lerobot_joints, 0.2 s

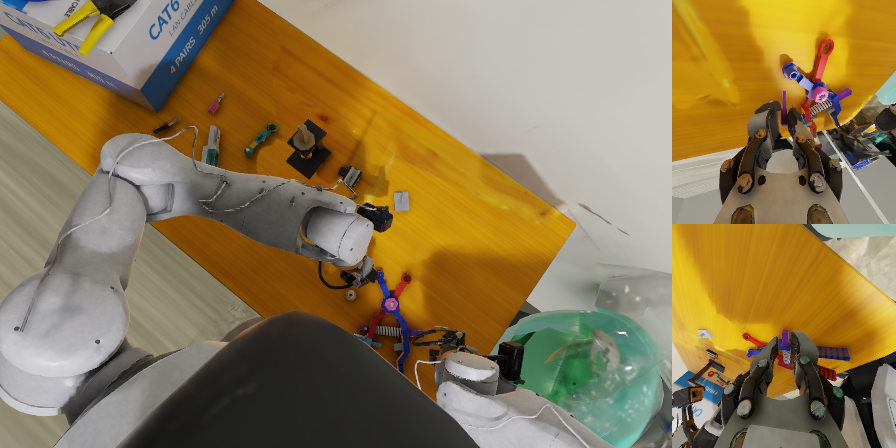R joints 20 -55 -56 -122 126 7 -44, 311 -156 88, 28 8 -96, -82 -50 -28, 16. L joints 34 -55 -10 -101 -20 57 -36, 318 60 77, 0 -28 -96, 12 -95 28, 8. Camera 182 20 1039, 19 16 -97, 63 -78 0
{"right_j1.pos": 19.6, "right_j2.pos": -55.1, "right_j3.pos": -55.7, "right_j4.pos": -122.1, "right_j5.pos": 125.9, "right_j6.pos": 7.4, "right_j7.pos": -43.7, "right_grip.pos": 14, "left_j1.pos": 34.4, "left_j2.pos": -54.6, "left_j3.pos": -9.9, "left_j4.pos": -101.1, "left_j5.pos": -20.2, "left_j6.pos": 56.9, "left_j7.pos": -36.5, "left_grip.pos": 7}

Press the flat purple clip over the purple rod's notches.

{"right_j1.pos": 19.6, "right_j2.pos": -55.1, "right_j3.pos": -55.7, "right_j4.pos": -122.1, "right_j5.pos": 125.9, "right_j6.pos": 7.4, "right_j7.pos": -43.7, "right_grip.pos": 13, "left_j1.pos": 22.0, "left_j2.pos": -58.1, "left_j3.pos": 2.9, "left_j4.pos": -96.5, "left_j5.pos": -44.2, "left_j6.pos": 57.3, "left_j7.pos": -27.1, "left_grip.pos": 0}
